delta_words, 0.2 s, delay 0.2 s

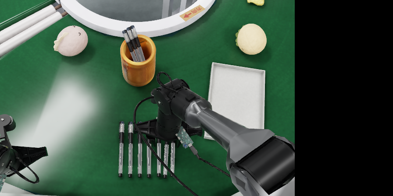R 64 832 295, 0 99 -11, -100 1 4, 56. L -295 774 221, -12 97 23, -95 -5 -29, 9. Camera 850, 2 89 45, 100 -2 0

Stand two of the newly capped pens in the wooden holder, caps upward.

R left 2 down 2 away 3 tipaway 1 open 1 L tipaway 0 close 1
